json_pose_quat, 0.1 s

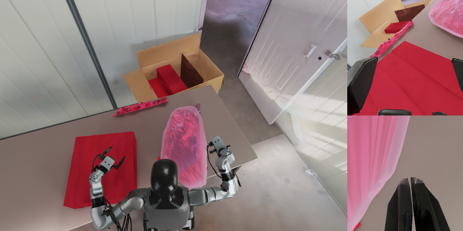R 309 -277 163, 71 15 -69, 42 -87 24, 2. L 231 285 204, 87 -45 -18, -49 -79 -37, 82. Camera -149 -13 1171, 55 -1 -84, 1 -100 2
{"right": {"position": [0.309, -0.277, 0.163], "rotation": [0.028, 0.885, 0.249, 0.392], "gripper": 0.002}, "left": {"position": [0.231, 0.285, 0.204], "rotation": [0.029, 0.698, -0.324, 0.638], "gripper": 0.082}}

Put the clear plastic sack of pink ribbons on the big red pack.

{"right": {"position": [0.336, -0.284, 0.137], "rotation": [0.067, 0.891, 0.278, 0.353]}, "left": {"position": [0.273, 0.265, 0.198], "rotation": [0.043, 0.636, -0.449, 0.626]}}
